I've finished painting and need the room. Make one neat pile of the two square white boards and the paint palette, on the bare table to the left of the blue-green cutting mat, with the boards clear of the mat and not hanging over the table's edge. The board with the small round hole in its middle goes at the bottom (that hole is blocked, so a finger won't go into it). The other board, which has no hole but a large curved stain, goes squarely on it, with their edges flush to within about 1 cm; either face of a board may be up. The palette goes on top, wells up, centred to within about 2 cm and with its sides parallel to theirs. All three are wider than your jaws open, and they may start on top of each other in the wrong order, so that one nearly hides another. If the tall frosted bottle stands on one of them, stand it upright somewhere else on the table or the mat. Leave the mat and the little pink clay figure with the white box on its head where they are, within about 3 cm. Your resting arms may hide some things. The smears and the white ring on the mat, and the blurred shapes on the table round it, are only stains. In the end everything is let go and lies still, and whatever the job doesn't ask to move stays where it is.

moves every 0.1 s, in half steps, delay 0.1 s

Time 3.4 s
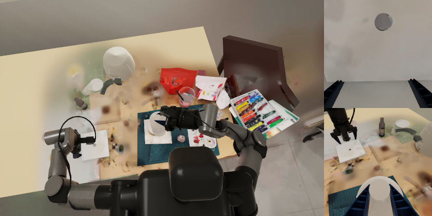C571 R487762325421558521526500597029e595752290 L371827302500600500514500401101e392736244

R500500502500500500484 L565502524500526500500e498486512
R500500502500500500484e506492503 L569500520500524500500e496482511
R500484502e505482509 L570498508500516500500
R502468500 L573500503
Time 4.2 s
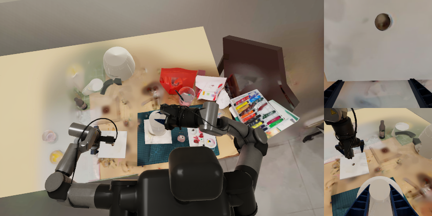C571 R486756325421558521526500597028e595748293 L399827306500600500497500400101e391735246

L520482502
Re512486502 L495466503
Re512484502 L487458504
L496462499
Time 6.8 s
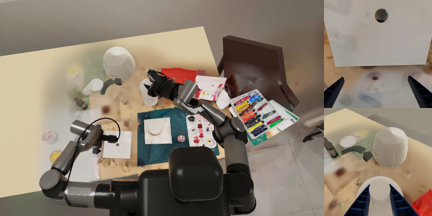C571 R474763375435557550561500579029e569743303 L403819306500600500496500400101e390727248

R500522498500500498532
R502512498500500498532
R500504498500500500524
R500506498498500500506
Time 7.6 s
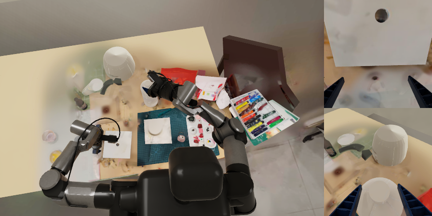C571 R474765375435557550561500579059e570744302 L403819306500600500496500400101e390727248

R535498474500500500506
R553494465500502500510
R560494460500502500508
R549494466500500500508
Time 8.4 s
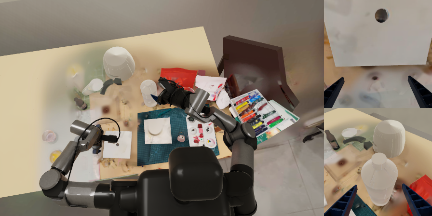C571 R486763365435557550561500579074e583748298 L403819306500600500496500400101e390727248

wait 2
R513524482498494487500 L525498507501488494488
R523546463496488475500 L552496513500478488488
R529566448496480465508 L580494520499472484478
R533572441495476459508 L589492524499468482483
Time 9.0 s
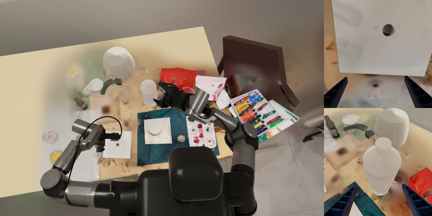C571 R490770359440566545556495582076e584747298 L409819308505600500508500400087e390728249

R538578436491474458509 L597490525498466479474e509514528
R538578436491472460505 L597490525496464477482e511512530
R539578438491470462507e508468512 L597490527496466479473
R538578436489468461505e505464515 L599492526494466479481
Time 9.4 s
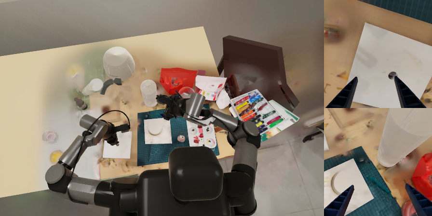C571 R497786346454584530537487592086e585744299 L428817313520598501534494406054e393733255

R543578441488468463508 L599492524492466478473
R541580438486468465506 L597492523490466478482
R539580440484470467507 L592492522490468478477e517516531
R533574441483468471505e477480514 L588492522489470480485e517510529
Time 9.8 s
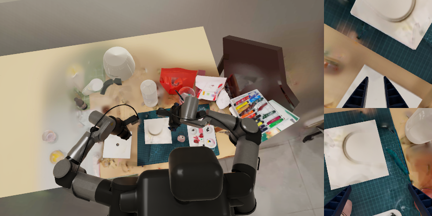C571 R507805331475596510508492599096e584740302 L451815318537593502557480421017e397739261

R526558454486474477505e483472515 L566494518490476486483
R525542472491482482500 L554496514494484489491
R512522488495490491500 L529498507497492493500
R503508494 L510500502
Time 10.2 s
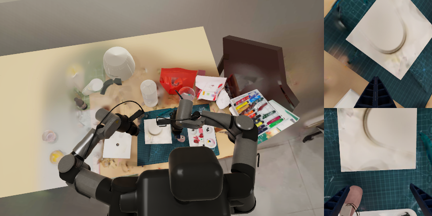C571 R511814323486599499494500600100e581738303 L461814321543590503565471430000e400742264

hold
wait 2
R496524501 L506526499
R491550503 L511552498
R492558499 L511560494
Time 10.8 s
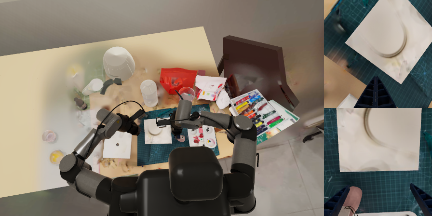C571 R510818324486599499493500600100e580739303 L462819321544590504565471430000e401744265

R495552495e487504502 L509550495
R492536497e489492506 L511534498
R494520501 L511524498
R487506502 L513512498
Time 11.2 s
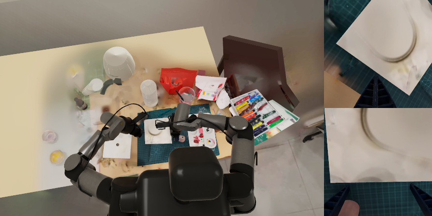C571 R509826323486599499493500600100e577741303 L464826321544590503565471430000e403748265

R486502500 L513504498
R484498501 L514498500
R484498501e484484509 L516498501
R480494498e484480509 L520496500
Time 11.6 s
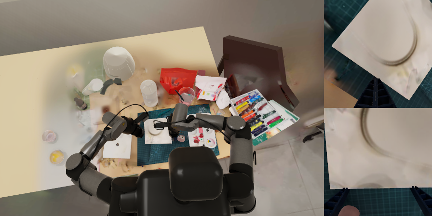C571 R507827323487599498494501600100e575740303 L465827321543590503566471430000e404749266

R476490498 L524494500
R474468497 L520470500
R472448497 L518448499
R464444500503500509500 L508446499501502494500
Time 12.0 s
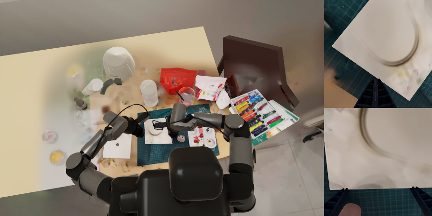C571 R507824323490599498494501600100e573738305 L465824320541591503566472431000e404748266

R458452499503500509500 L502456498501502494500
R464470498501498506500e484474509 L507474497501502494500
R470482499501498506500e488480508 L515486497e495488503
R476492500501498506500 L519492497e497492504
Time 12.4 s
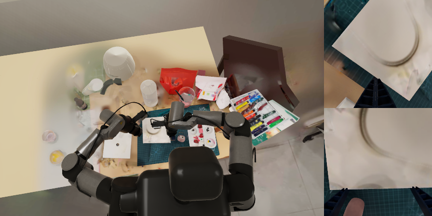C571 R505818323490599499495501600100e572733306 L463818321541591503566472430000e401744266

R476492500501498508500 L519492497
R476492500501498508500 L521492498
R476492500501500506500 L520492500
R476492498501500506500 L520492500
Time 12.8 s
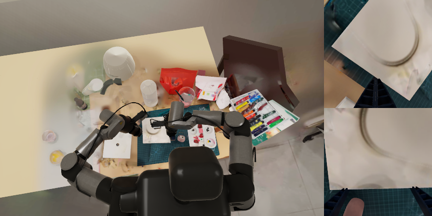C571 R505818323490599499494501600100e572733306 L463818320541591503566472430000e401743266

R476492498501500506500 L521492498
R478492500501498506500 L521492498
R478492500501498506500 L521492498
R476492500501498506500 L521492498
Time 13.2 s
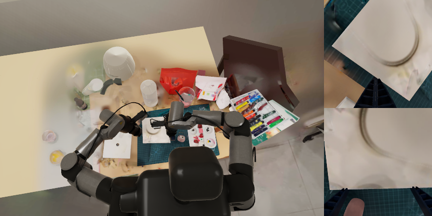C571 R505818323490599499495501600100e572733306 L463818321541591503566473430000e401743266

R476492498501498506500 L521492498
R478492498501498508500 L521492498
R455490492501500516500 L499494492501502494500
R432490484500502524500 L476494486501504494500
R415490477498502532500 L459494480499504496500
R409490474500502535500 L453496477497502495500
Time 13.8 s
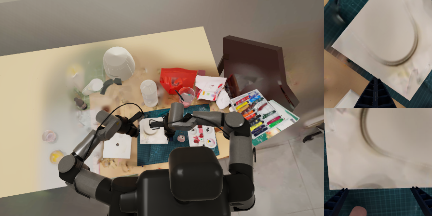C571 R499818321482598499496501600101e572734306 L457818319541591503565473428000e399741263

R408488471500502535500 L451498477499502496500
R408486471500502535500 L449500477499502494500
R410486472500502536500 L449498477499502494500
R410486472500502536500 L449498477497502495500
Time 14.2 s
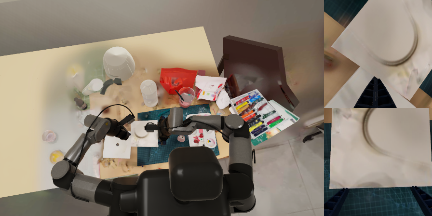C571 R484818316461592500498500600101e573740304 L442818315542591502563473427000e394736256

R412486470498502534500 L451498477497504495500
R410484470498502534500 L452498475499504496500
R412484470500502535500 L449498477
R412482470500502535500e487554469 L449498477499502494500
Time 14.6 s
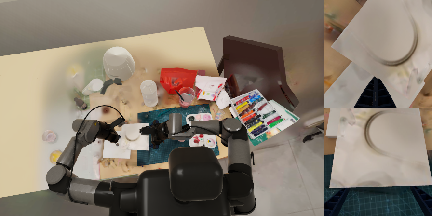C571 R470819311444583501500499600101e572748300 L428818311541591501561474425000e392733252

R412482468500502535500e484556467 L451500477497502493500
R412484468498504534500 L451500477497502495500
R416484469498504534500 L453498477
R416484471498502534500 L451498477499502494500
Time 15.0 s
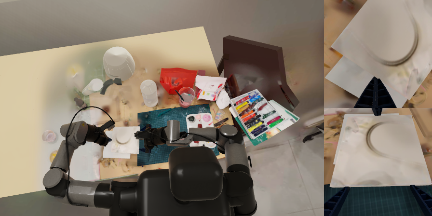C571 R456818306429570502503499600101e569757294 L414819307541591500559473424000e391731249

R426494473499502530500 L461510481499502494500
R433506476501502527500 L471520483497502493500
R458514482499502516500 L496526489497502493500e504510513
R479514490499500508500 L515526495497500493500e504506513
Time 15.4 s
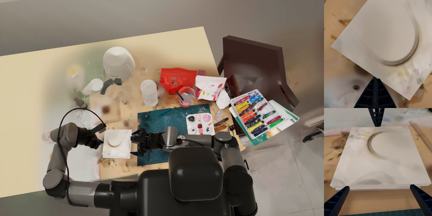C571 R446822302420560504504500600101e566764289 L404823304541591499558473423000e391731249

R490504498501500506500 L514512499
R496500499501500506500 L504504499
R502498498 L500500498
R508502499 L496500499
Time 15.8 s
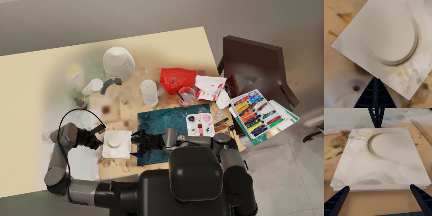C571 R446823303419558504504500600101e566765287 L404824304543590498557471423000e392732251

R514500499 L488498500
R518500499 L484496501
R512500500 L492498501
R504500499 Le499490504
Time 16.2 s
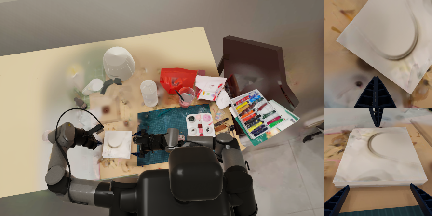C571 R448823303418557504504500600101e568765287 L402824304544590498557471423000e392733252

Le499490504
L496498499
hold
hold
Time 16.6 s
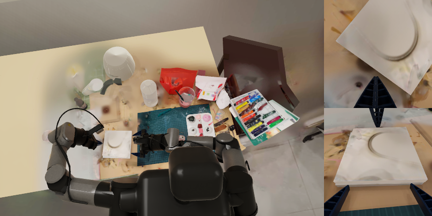C571 R448823302418557504504500600101e569765287 L402824304544590498557470423000e392731252

hold
hold
R502472500 L498470500
R502444500500500498500 L500438500
R507408505501498496500 L500400502
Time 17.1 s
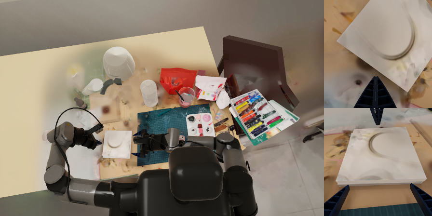C571 R449819302419559503505500600101e570763289 L402818304544590498557471424000e391726251

R517388507501498494500 L500382498500500502500
R558418518503498492500 L537400507501498504500
R598462521504496489500 L579430510499498506500
R623494528503498484500 L614468510499500504500
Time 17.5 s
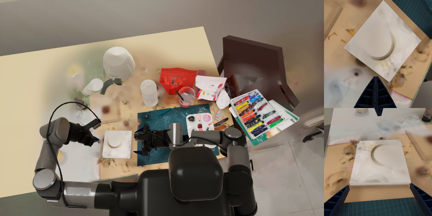C571 R458804303422563502503500600101e577757293 L407799305542591499559471425000e389714248

R619494527502498486500e589466491 L623490516501498504500
R621498528503498484500e586468483 L629498515499500504500
R622500524500500486500 L633498518499500504500
R622500524500498486500 L637498520501500504500
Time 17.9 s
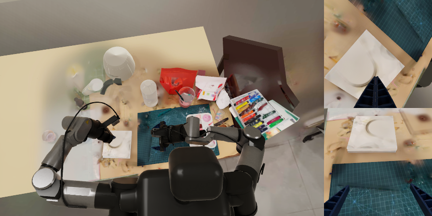C571 R486804308430572502501499600101e597748291 L435797309538593499564473428000e390715253

R622500524500498486500 L635498518
R621498528501500484500 L635498518502502502500
R621498528501500484500 L635498520501500504500
R623498526500498486500e558462458 L637496518501500504500
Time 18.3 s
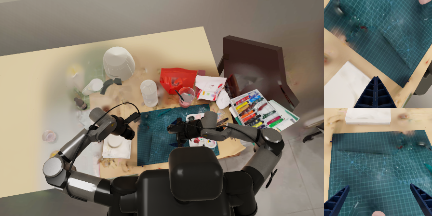C571 R507804312437578500499499600101e610738287 L457797312535594500566475429000e395724264

R623500526500498486500e553468455 L635496518502500502500
R623502526500500486500 L635496516502500502500
R623502526501500484500 L635498516499500504500e590506597
R625502526501502484500 L635498518499500504500e601492595
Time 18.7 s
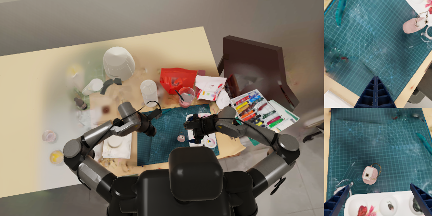C571 R532804316446584499496499600101e621730279 L484797316532595501569477431000e409733282

R623500526500500486500 L631498519501500506500
R625506526499500486500 L629510515501500506500
R625510526499500484500 L627522515501500504500
R614526522500500486495e512502478 L605554513501498504500e605504537
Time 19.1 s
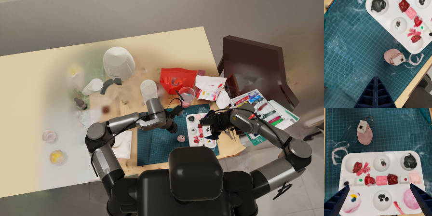C571 R560805322457590498494499600101e626723272 L514799320528596501571480433000e433734298

R602542520500500488495e507518483 L588578509e592510522
R569546512497502491500 L552572505499500504500
R543538508 L536554500
R518520503 L518526499
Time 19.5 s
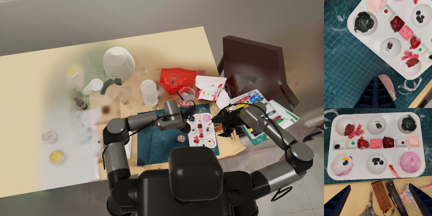C571 R576812325463593498493500600097e627724270 L526812322526596502572482433000e447736302

R506508499 L507510495
R496502501
hold
hold
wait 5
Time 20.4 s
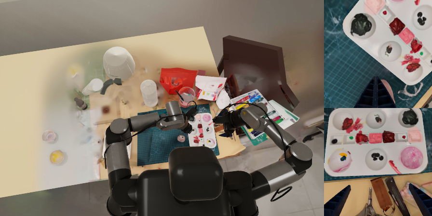C571 R576814325462593498494500600097e627726270 L527814322526596502572481433000e449738301

R496524501 L504526499500498502500
R493550503500498500500 L510552500
R492558499 L509558497
R494552499 L506550499
R492534499 L508532499
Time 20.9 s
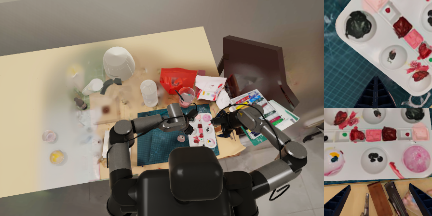C571 R575823326462593498493500600097e625731272 L529824322526597502573482434000e452742300

R492522497 L510520500
R490510498 L512508502
R489504496 L510504500
R486500498 L514500500
